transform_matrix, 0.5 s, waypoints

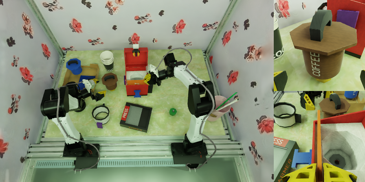R 372 -67 169, -3 88 -48, 100 2 -1, 5. L 383 217 89, 56 -81 -18, -82 -57 1, 93. Camera -158 -15 985, 49 0 -87, -1 -100 -1
right matrix: 0.002 1.000 -0.026 0.372 0.478 0.021 0.878 -0.067 0.878 -0.014 -0.478 0.169; gripper: 0.005
left matrix: 0.115 -0.823 0.556 0.383 -0.145 -0.567 -0.811 0.217 0.983 0.013 -0.185 0.089; gripper: 0.093

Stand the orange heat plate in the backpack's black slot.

right matrix: 0.015 1.000 -0.017 0.372 0.455 0.008 0.890 -0.067 0.890 -0.021 -0.455 0.163; gripper: 0.000
left matrix: 0.112 -0.819 0.562 0.383 -0.146 -0.573 -0.806 0.217 0.983 0.009 -0.184 0.089
